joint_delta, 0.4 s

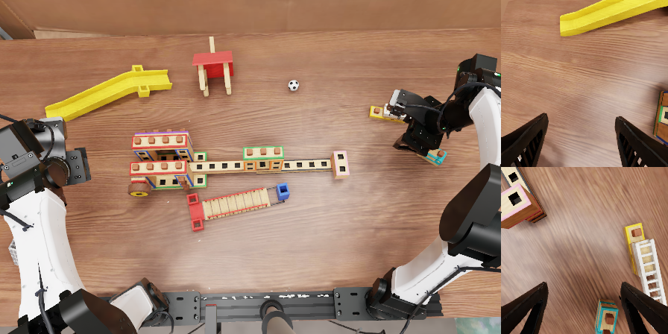R joints -20 109 90 -69 -20 -82, 371 -329 124, 17 28 -94, 88 -47 2, 67. L joints 31 76 57 -36 0 22, 300 429 170, 49 29 -82, 22 -95 -21, 65. Camera 27 32 872, 34 0 -94, -2 -100 -1

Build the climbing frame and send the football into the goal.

R357601568500539427501 L500500500500500500501
